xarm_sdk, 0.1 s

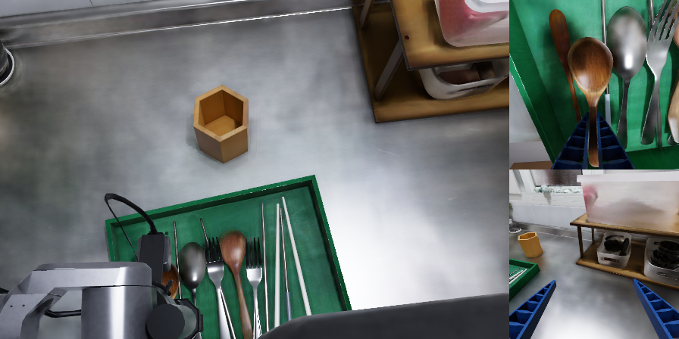R 246 -409 204, 90 37 -25, 38 -93 -1, 101. L 185 152 35, 7 -1 -100, -5 -100 0, 9. Camera 140 28 841, 31 -4 -95, -12 -99 0
right.set_servo_cartesian([246.2, -409.2, 203.6, -178.8, -75.7, 21.0])
right.set_gripper_position(850)
left.set_servo_cartesian([185.0, 151.5, 35.0, 179.8, -3.9, -3.1])
left.set_gripper_position(73)

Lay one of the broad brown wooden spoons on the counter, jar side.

left.set_servo_cartesian([188.6, 151.7, 49.6, 179.8, -4.3, -2.8])
left.set_gripper_position(0)
